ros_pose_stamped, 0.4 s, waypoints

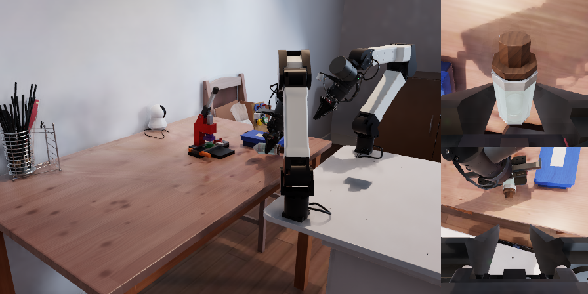R 129 -132 168, 49 32 -82, 24 -95 -23, 43. L 270 -53 41, 28 7 -96, -23 97 0, 37. Camera -343 1109 502, 55 -77 -33, -81 -58 1
right_pose: {position: {x: 0.1291, y: -0.1323, z: 0.1682}, orientation: {x: -0.949, y: -0.084, z: -0.269, w: 0.143}}
right_gripper: {position: 0.0426}
left_pose: {position: {x: 0.2701, y: -0.0527, z: 0.0408}, orientation: {x: -0.113, y: 0.983, z: 0.017, w: 0.145}}
left_gripper: {position: 0.0369}

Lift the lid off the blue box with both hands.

right_gripper: {position: 0.0442}
left_pose: {position: {x: 0.2765, y: -0.0514, z: 0.0287}, orientation: {x: -0.117, y: 0.980, z: 0.018, w: 0.159}}
left_gripper: {position: 0.0000}
